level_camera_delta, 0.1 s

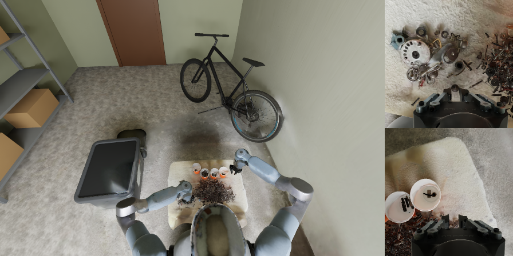R 304 1211 609, -2 100 9, 96 4 -28, 18. L -35 1343 433, 9 100 3, 94 -10 32, 17. Camera 1356, -1 74 67, 100 1 0

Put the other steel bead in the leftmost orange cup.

R500500500500500500499 L500500502500500500483
